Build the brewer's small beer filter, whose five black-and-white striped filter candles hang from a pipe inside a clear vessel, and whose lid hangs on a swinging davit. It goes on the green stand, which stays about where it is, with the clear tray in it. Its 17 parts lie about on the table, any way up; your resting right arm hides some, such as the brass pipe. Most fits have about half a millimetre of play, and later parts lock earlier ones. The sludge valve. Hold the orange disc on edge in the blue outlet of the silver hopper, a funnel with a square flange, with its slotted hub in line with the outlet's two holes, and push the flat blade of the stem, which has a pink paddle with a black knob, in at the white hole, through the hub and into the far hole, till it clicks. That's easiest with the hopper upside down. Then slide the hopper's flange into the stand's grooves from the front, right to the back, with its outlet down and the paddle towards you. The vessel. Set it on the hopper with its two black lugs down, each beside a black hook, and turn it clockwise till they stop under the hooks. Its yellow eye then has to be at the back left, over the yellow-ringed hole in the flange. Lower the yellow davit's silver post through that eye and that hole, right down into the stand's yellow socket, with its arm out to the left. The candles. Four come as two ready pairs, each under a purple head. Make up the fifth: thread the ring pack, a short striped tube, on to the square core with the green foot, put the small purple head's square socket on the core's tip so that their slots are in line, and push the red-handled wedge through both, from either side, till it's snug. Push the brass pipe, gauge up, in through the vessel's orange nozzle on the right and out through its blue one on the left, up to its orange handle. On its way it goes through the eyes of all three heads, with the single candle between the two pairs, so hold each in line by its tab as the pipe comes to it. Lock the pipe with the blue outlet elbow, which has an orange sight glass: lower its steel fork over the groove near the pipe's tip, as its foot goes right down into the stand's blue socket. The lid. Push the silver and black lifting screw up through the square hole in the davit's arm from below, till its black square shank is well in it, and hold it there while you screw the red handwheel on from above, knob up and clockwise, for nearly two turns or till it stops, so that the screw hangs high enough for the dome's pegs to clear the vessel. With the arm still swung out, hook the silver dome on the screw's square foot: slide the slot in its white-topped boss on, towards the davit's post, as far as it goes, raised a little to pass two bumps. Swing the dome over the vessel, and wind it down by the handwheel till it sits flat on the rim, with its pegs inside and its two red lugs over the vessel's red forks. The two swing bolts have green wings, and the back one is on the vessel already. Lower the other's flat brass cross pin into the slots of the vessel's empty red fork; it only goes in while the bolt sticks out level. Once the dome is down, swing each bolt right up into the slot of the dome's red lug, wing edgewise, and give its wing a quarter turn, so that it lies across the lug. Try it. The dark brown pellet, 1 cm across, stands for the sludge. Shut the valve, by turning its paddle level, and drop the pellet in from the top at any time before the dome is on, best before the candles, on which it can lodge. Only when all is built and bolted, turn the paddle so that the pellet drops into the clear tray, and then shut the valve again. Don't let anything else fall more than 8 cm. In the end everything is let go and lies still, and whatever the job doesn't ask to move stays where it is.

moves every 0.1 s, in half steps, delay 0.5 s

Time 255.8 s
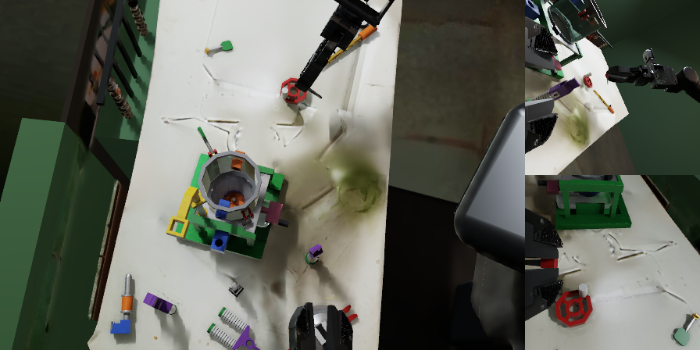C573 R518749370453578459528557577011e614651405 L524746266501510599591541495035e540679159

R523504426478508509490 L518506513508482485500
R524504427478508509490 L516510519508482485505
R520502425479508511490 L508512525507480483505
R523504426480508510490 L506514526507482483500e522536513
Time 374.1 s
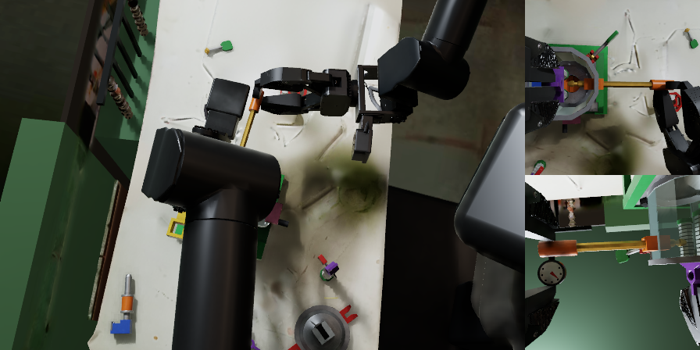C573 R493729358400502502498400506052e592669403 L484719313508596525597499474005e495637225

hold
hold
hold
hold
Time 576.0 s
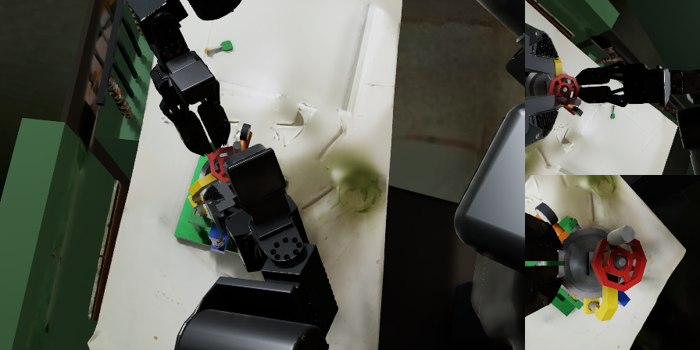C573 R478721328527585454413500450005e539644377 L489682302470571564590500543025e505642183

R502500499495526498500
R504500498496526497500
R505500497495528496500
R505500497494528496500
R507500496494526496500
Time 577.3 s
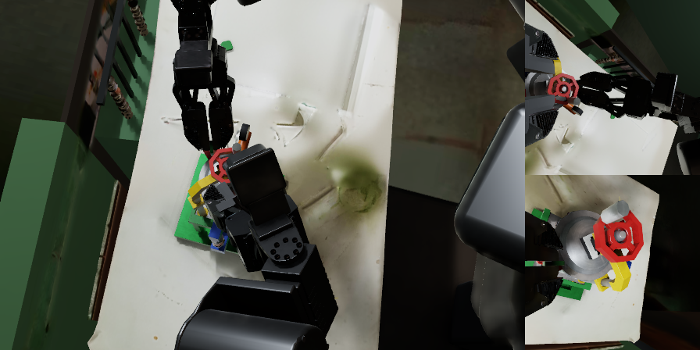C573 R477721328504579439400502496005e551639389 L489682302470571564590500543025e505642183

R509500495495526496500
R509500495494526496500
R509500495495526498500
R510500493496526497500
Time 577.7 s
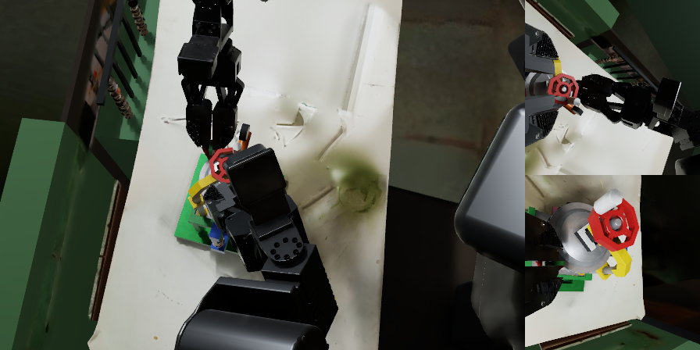C573 R477721328491576436402503517005e557638393 L489682302470571564590500543025e505642183

R510500493496526497500
R510500493495526498500
R510500493495526498500
R509500491495524498500
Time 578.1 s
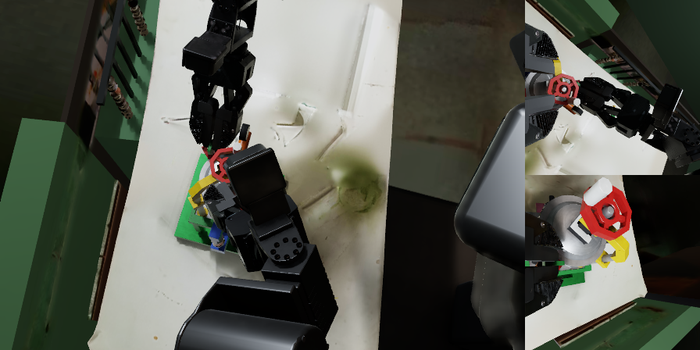C573 R477721328479574436408506538005e563638397 L489682302470571564590500543025e505642183

R509500491496524497500
R509500491495526496500
R509500491495526498500
R509500491495526498500
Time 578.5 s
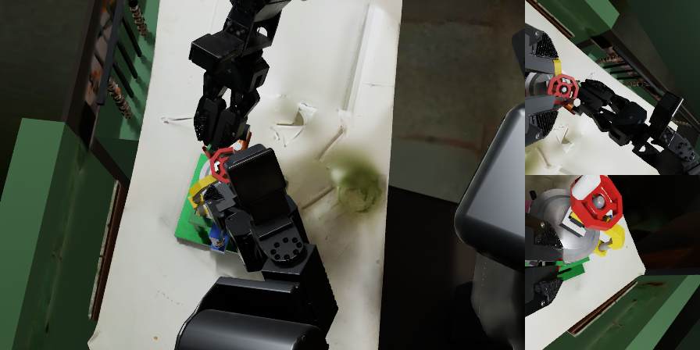C573 R477721329466572440418508557005e568638399 L489682302470571564590500543025e505642183

R509500491495526498500
R508500489496526497500
R508500489496526497500
R508500489496522497500
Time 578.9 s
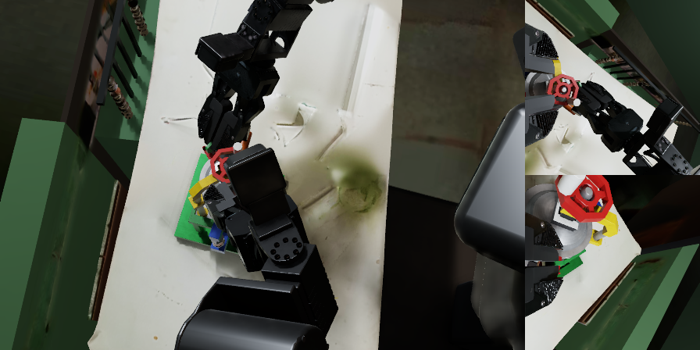C573 R476720329454571447432510572006e572639401 L489682302470571564590500543025e505642183

R508500489495522498500
R508500489497512499500
R508500489
R508502489
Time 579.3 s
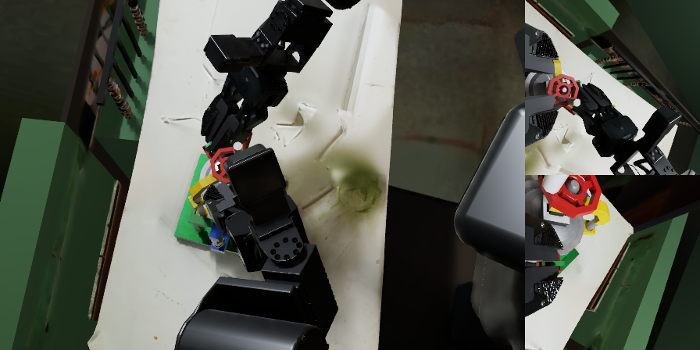C573 R476720329444571456449513585006e574641402 L489682302470571564590500543025e505642183

R508502489
R506502490
R506500490
R506500490
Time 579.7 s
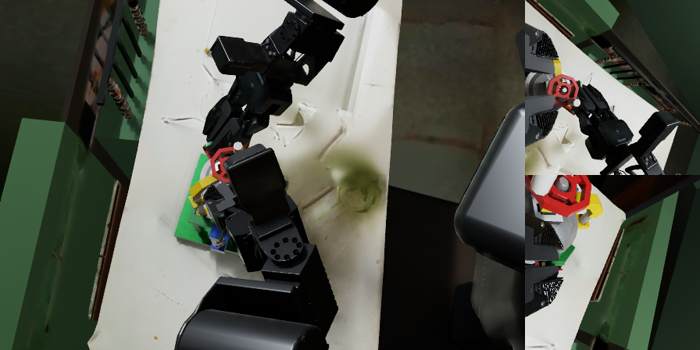C573 R476720329439570463461514591006e575642403 L489682302470571564590500543025e505642183

R506502490
R506502490
R506500490
R507500492
R507502492
R506502490
R506500490
R507500492
R507500492
R506500490
R506502490
R507500492
R507500492
R506500490
R506502490
R507502492
R507500492
R507500492
R507502492499498498514
R506502490497498499505
R504500494
R503500496
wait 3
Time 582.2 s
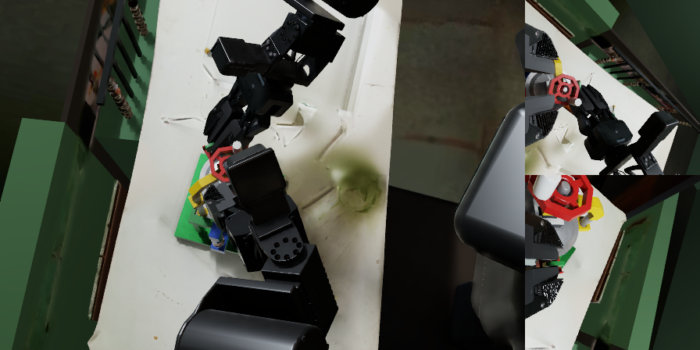C573 R477720328440570462461515591010e575642403 L489682302470571564590500543025e505642183

hold
hold
hold
R505496502
R511490504
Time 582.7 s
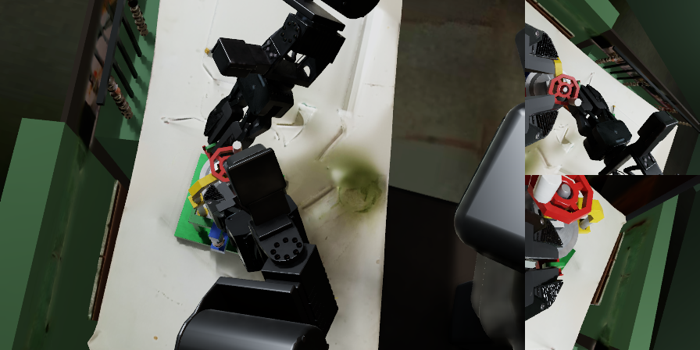C573 R477720328440570462460515591011e575642403 L489682302470571564590500543025e505642183

R513482507
R513478509
R519462537502500499500
R527448562504500498500
R507460575505502497500
R493482571508502494500
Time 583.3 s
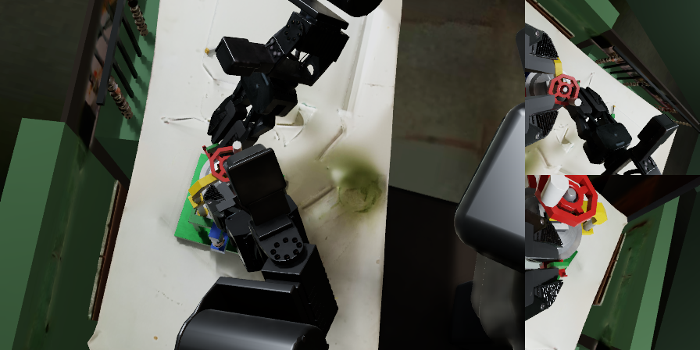C573 R479720328440570462460515590011e578642403 L489682302470571564590500543025e505642183

R484494578510504493500
R485492555505502497500
R487498554504502495500
R489502566507502492500
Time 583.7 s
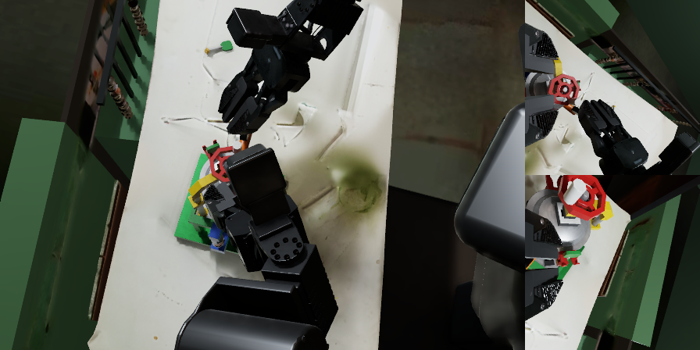C573 R484714336441572463460515591011e586641405 L489682302470571564590500543025e505642183

R484502578510504493500
R489500553506504495500
R491514549505504493505
R490526559507502492505
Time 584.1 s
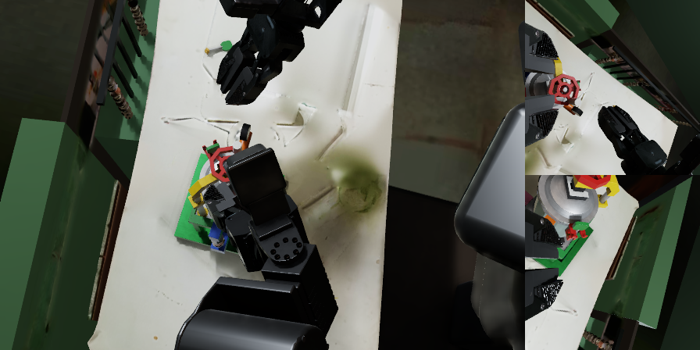C573 R483713349445577466461513591011e587639405 L489682302470571564590500543025e505642183

R490532573507504492500
R495524547504502494500
R497532542504502494500
R495544547505502493500
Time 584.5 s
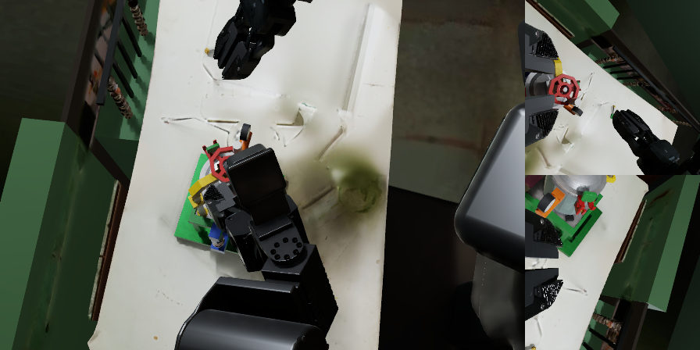C573 R481714361449581471463510592012e586638405 L489682302470571564590500543025e505642183

R496554558507504492500
R498538539504502495500
R498540535504502494500
R496552540504502494500
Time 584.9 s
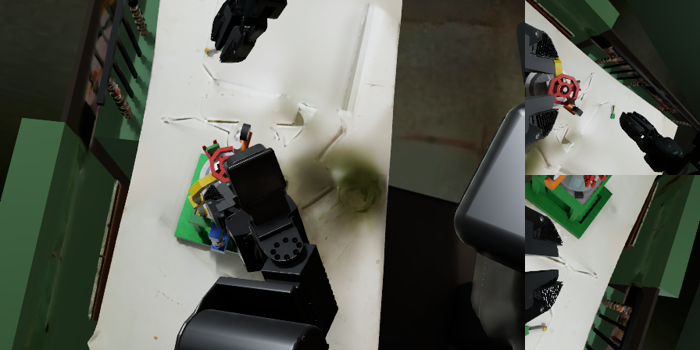C573 R479718372452584474464508593015e583638404 L489682302470571564590500543025e505642183

R498564548505502493500
R502546535504502494500
R498544532504502495500
R493552539504502495500
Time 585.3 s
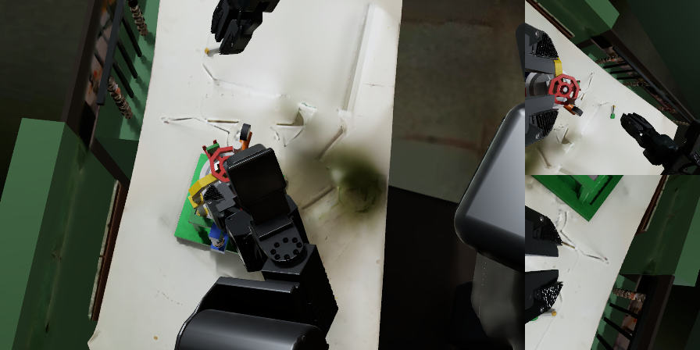C573 R478727381455587478465506594015e580639404 L489682302470571564590500543025e505642183

R499566546505502493500
R502546535504502495500
R501544533504502495506
R495550538504502495506
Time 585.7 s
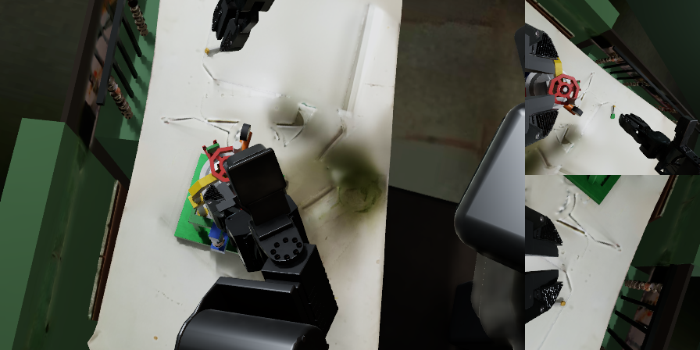C573 R477736388459589481466504594015e575641402 L489682302470571564590500543025e505642183

R499554541504502494500
R501546538504502494500
R500536531504502495500
R499530525
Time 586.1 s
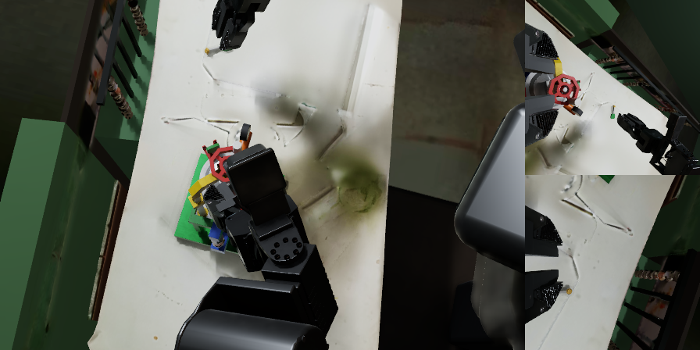C573 R476746395461591483466503594016e570644401 L489682302470571564590500543025e505642183

R499524521
R502520517504502498500
R500516513
R499514512
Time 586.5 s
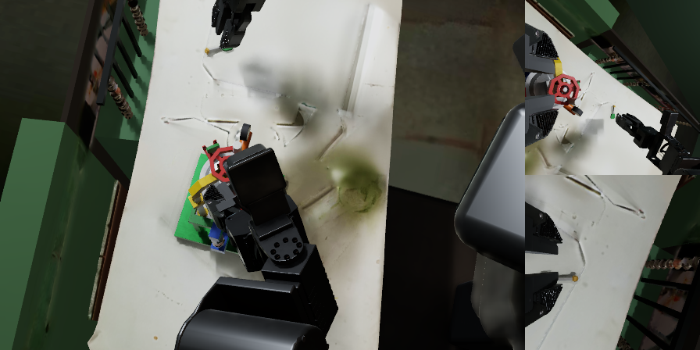C573 R476755401464592486467502594021e565647399 L489682302470571564590500543025e505642183

R500514513
R500514513503500496500
R501514511
R499508507
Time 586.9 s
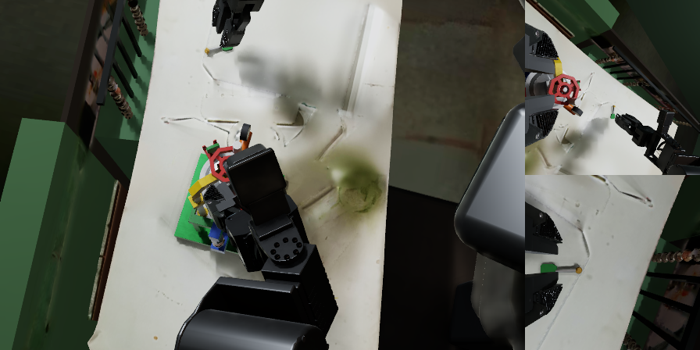C573 R475760405465593487468501595021e563650397 L489682302470571564590500543025e505642183

R502504508
hold
hold
hold
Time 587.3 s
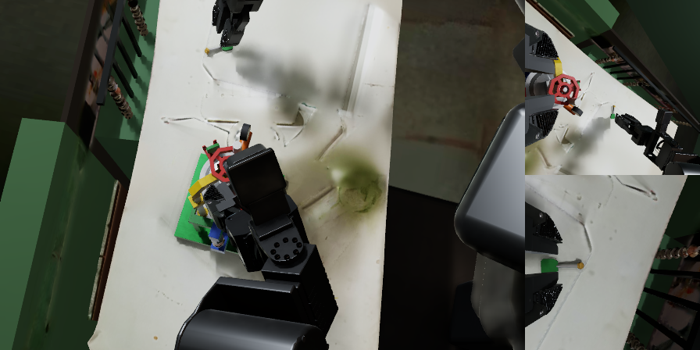C573 R475762406466593488468501595021e561651396 L489682302470571564590500543025e505642183

R496520500
R490536498
R493540495499498498500
R493530499
R495516503
R496514502
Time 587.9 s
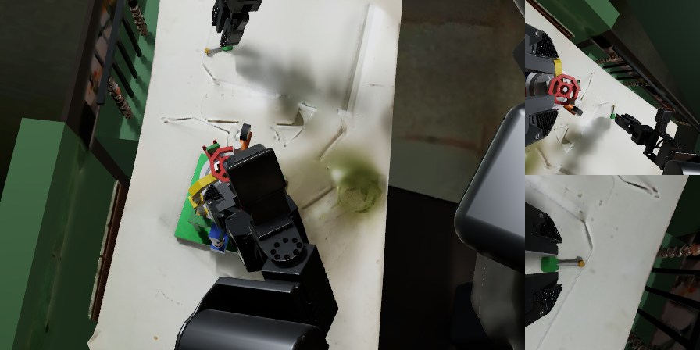C573 R475763407466593488468500595021e560652396 L489682302470571564590500543025e505642183

R493512499
R494514496
R492512497
R494512496
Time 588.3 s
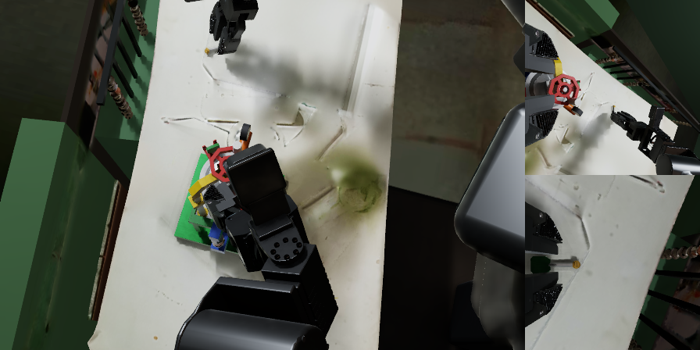C573 R473770406467594488466500594021e556656393 L489682302470571564590500543025e505642183

R494512496
R495508498
R496504497
R496500497
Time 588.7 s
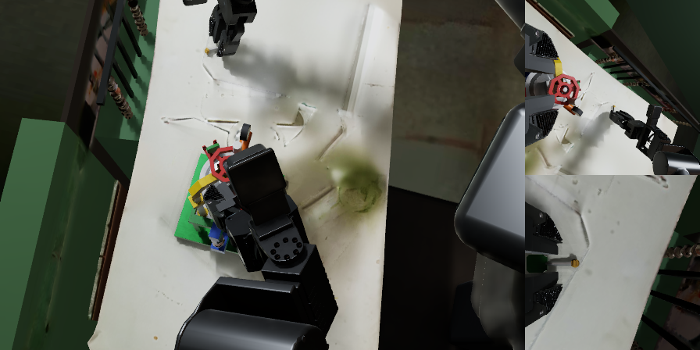C573 R473772406467594488466500594021e555658392 L489682302470571564590500543025e505642183

hold
hold
hold
R499500498500498500479
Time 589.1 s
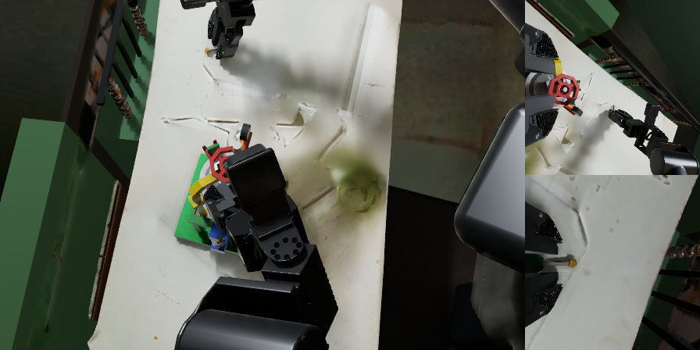C573 R472775406467594488466500594021e553660390 L489682302470571564590500543025e505642183

R499500498500498500479
R502502499500500500486
R504502498
R504502498
R504502498
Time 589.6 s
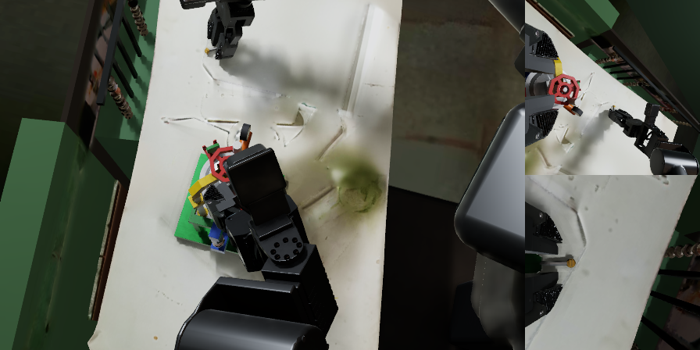C573 R471775406467594488466500594018e553660390 L489682302470571564590500543025e505642183

R504502498
R504502498
R504502498
hold
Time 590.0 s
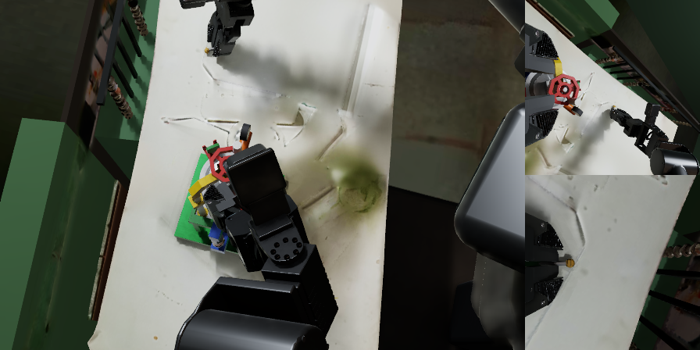C573 R471774406466593488466500594005e554660391 L489682302470571564590500543025e506642182

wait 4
R504472495 L512500487500510500500
R507444492498500501496 L522500473500520500500
R495446496 L511498477498514501500
R509456478493504504496 L511498478498516501500
R528458459487506505496 L522498473498522501500
R528450454484506508496 L520498465499522503500
R526452444484506508496 L522498469499524503500
R527454443484508508496 L521500467498522501500
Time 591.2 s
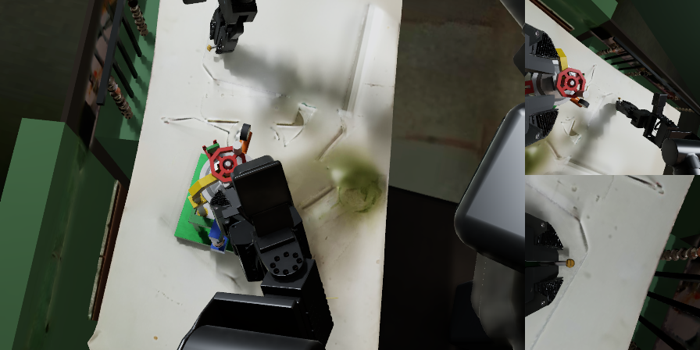C573 R473770405467594487466501594005e556656393 L492683300476571566594499535025e507642180

R530456444484508508496 L521500467498522501500
R515472468490504507496 L510500479499512503500
R514470466490502507496 L511498481499512503500
R521462458488506508495 L522500473498522501500
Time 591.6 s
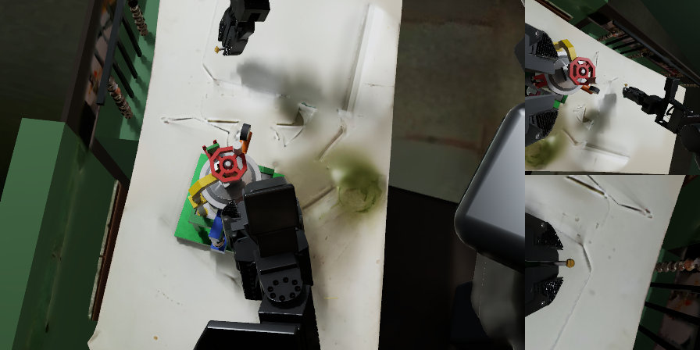C573 R479761398463591481471508595005e567650399 L497683294487572568598500518025e511643175

R530456449484508508495 L521500467498524501500
R531456446484506508495 L521500467498522501500
R530456449484508508495 L522500469499522503500
R531456446484508508495 L524500468499524503500
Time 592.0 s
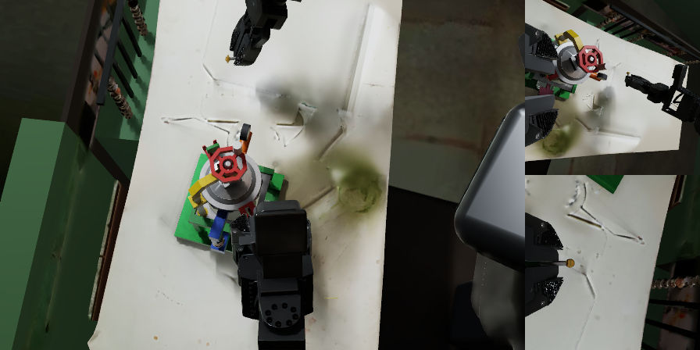C573 R485755389458587474475517595005e578648404 L501683289497573569600501504025e514644171

R515472468492504506495 L512502480498512501500
R515472468490504507495 L511502481498512501500
R521460458486506507495 L522500473498522501500
R531458451484508508495 L524502468499524503500
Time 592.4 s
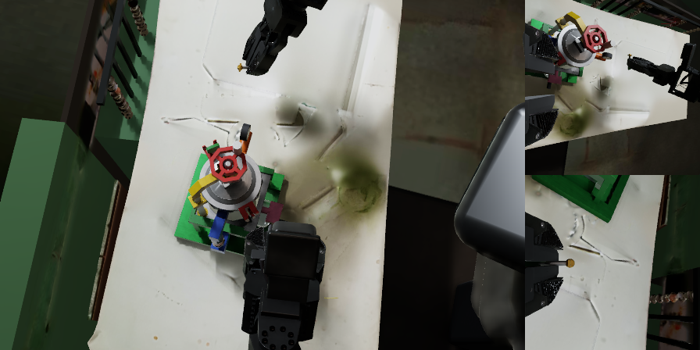C573 R492748379453582467480526594005e591648406 L507682283509573567599500486025e518645167

R526458446485508510495 L524502468498522501500
R526464442482508509495 L524504468498522501500
R527464439482508509495 L524502468498524501500
R526472437481510507495 L527506466498524501500
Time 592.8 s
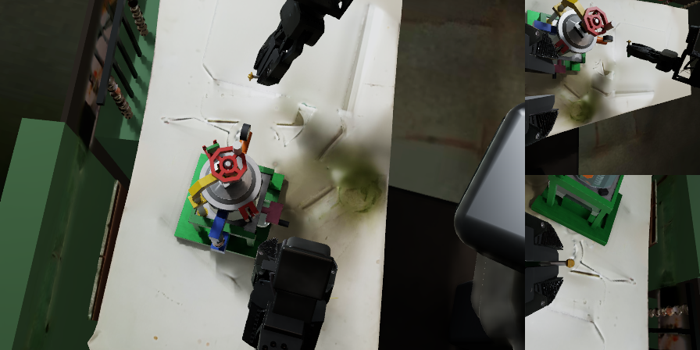C573 R498742371448577462483534593005e601650406 L511682278518574565596501473025e522645163

R526478433479510508495 L529508465500522500500
R525482434479510508495 L531510464502522499500
R523488430479510508495 L524522477510508497500
R518490426479510508495 L520532490516494496500
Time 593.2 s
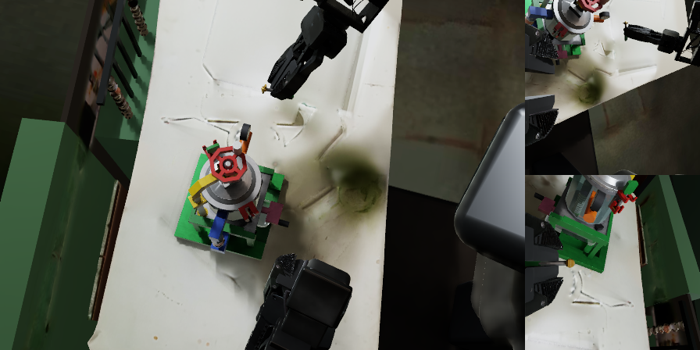C573 R504734359441568457487544589005e614653405 L516682271529575560590501456025e527646159

R518494430479508506495 L521536492517490494500
R514498430479508506495 L515532499515484495500
R510502427479510506495 L505530506515480495500
R513504428480510506495 L505524509514482493500
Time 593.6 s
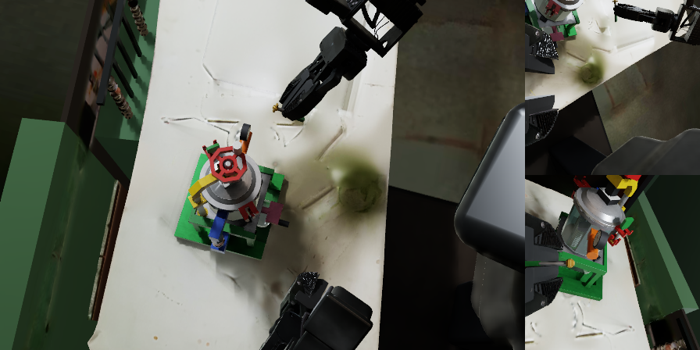C573 R508729346434558453490556582005e623655402 L522683265538574556581503442025e535647155

R515506427480510506495 L505526509512480494500
R514506426478510505496 L505526511513478495500
R517510428478508505495 L505526509512480494500
R516510429479508504495 L505526509514482493500
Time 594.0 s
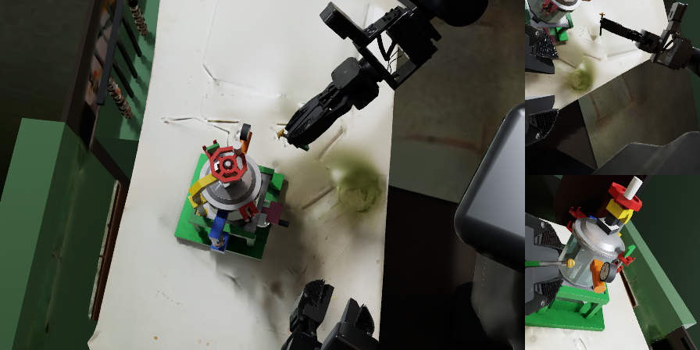C573 R510727332426545450491567574005e622656402 L525689265533565568586508450025e548646149

R514512430479510504496 L504526512515480495500
R510506432480510506496 L505526511512480494500
R510508432480510506496 L506530512516478492500
R508506431479510508496 L505534515519474493500
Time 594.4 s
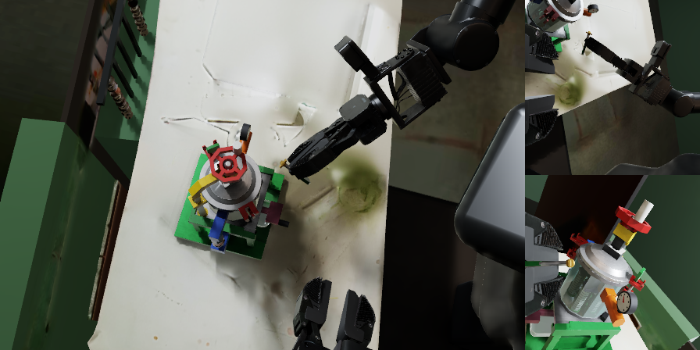C573 R511725318420533450492577563005e603658405 L525694267524556579593510465025e557645147

R503506458487506505496 L507526505512482492500e515506499
R501506488 L506526508512482494500e508510498
R496500505e518504504 L498528514521474496500
Re522502507 L508538516522472491500
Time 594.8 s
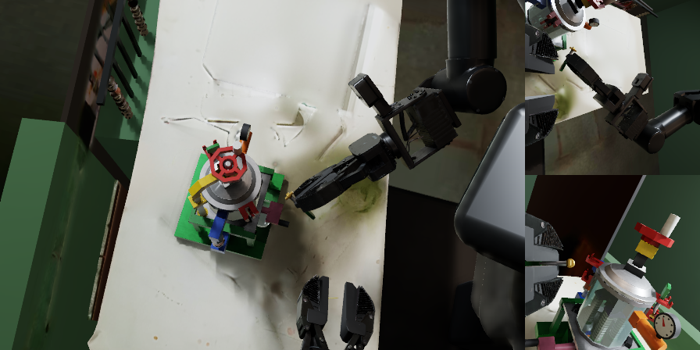C573 R513726303415522452492585552005e580673400 L525698270513546588597510480025e563644146

R496498502 L508542516521472489500
R497496499 L509540518521472489500
L511542517520472490500
L514540518520474490500
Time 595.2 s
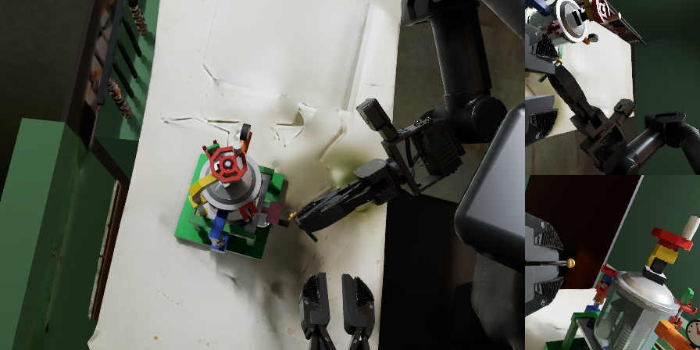C573 R514727296413516453492589545005e575685393 L524703272502537593599510495025e565645146

L512540519522474491500
Re515502503 L512542519522474491500
Re516502505 L514542520521474492500
L513540520521474492500
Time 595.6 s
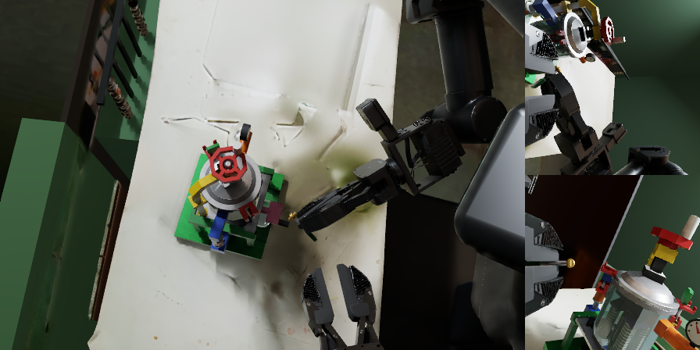C573 R513727296413516453492589545005e578685393 L523709276481521596598504518025e558651147

L513538520521476492500
L511524512513486495500
L510518511512490496500
L500520509512484496500
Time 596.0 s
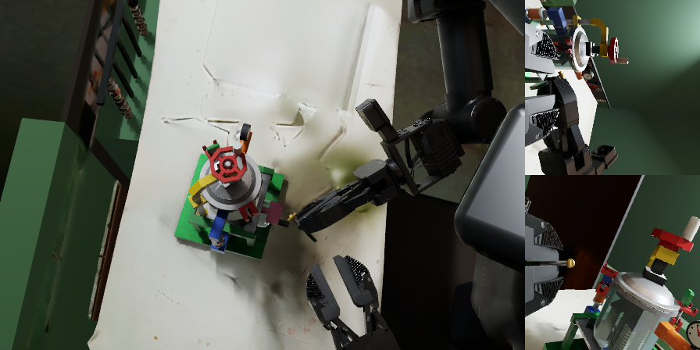C573 R513727296413516453492589545005e579686394 L523716279461507592592495540025e542666154

L505518513512486496500
L505514511510490497500
L502512508508490498496
L501512506506490499500
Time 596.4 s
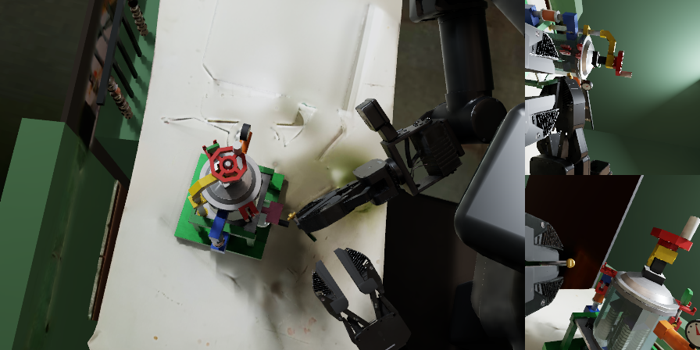C573 R513727296413516453492589545005e580686394 L524723282445497583583484554025e533685166

L502510508508492498500
L501512506508492498500
L503510505506492499500
Re511500504 L502504504
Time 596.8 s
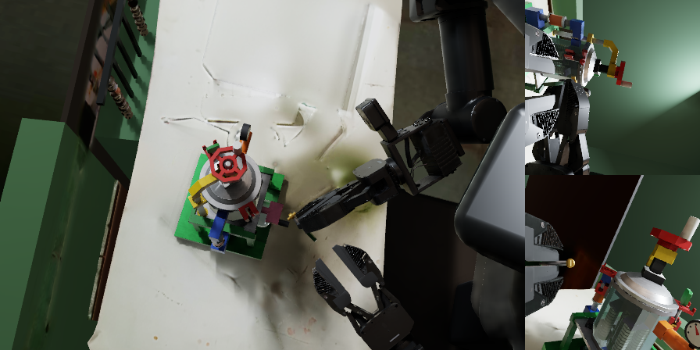C573 R513727296413516453492589545005e580686394 L525727284437492577576478561025e534694173

Re511500504
hold
hold
hold
